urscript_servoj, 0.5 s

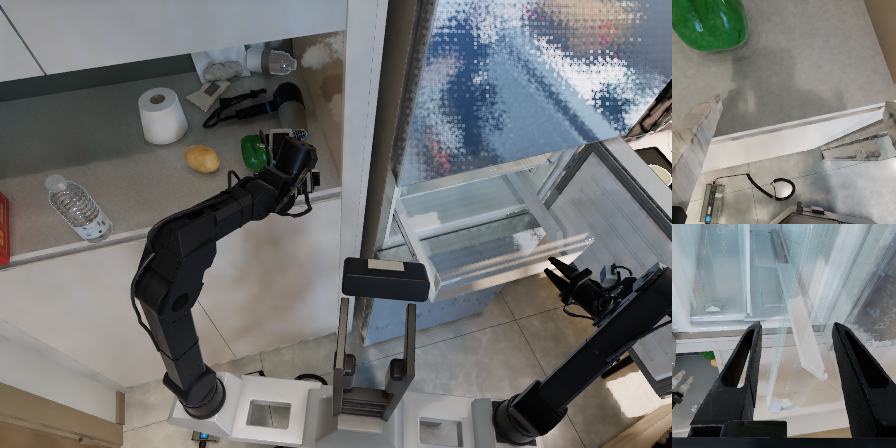R joints -46 137 -33 -61 75 42, 348 -458 199, 82 54 -19, -11 -18 -98, 44. L joints -30 98 -80 21 30 -24, 399 181 427, 79 8 -60, 11 -99 2, 100. Camera -172 42 1098, 56 4 -83, 8 -100 1
servoj([-0.8008, 2.3868, -0.5701, -1.0676, 1.3160, 0.7269]) # right
rq_move(144) # right
servoj([-0.5293, 1.7100, -1.4018, 0.3698, 0.5247, -0.4256]) # left
rq_move(2) # left

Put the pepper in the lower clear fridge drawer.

servoj([-0.6204, 2.0431, -0.3234, -1.1020, 1.3977, 0.4292]) # right
rq_move(0) # right
servoj([-0.4064, 1.9540, -1.9228, 0.8137, 0.6928, -0.6772]) # left
rq_move(0) # left
